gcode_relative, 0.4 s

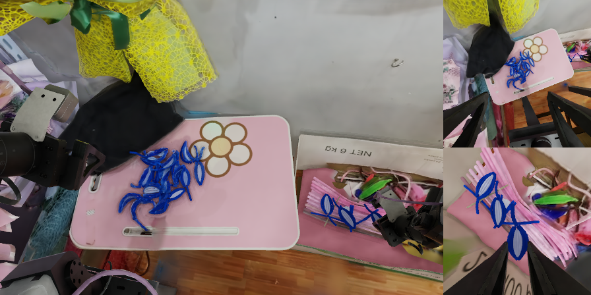R 298 -327 153, 27 24 -93, 62 -78 -3, 28. L 206 314 628, 47 -10 -88, -19 -98 1, 89. Camera 61 -2 1030, 41 17 -89, 19 -98 -10

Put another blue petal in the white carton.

T1 G91 G1 X1.2 Y0.8 Z-36.2 A0.2 B-0.3 C0.3 S42.3
T2 G91 G1 X0.0 Y0.0 Z0.0 A0.0 B0.0 C0.0 S89.2
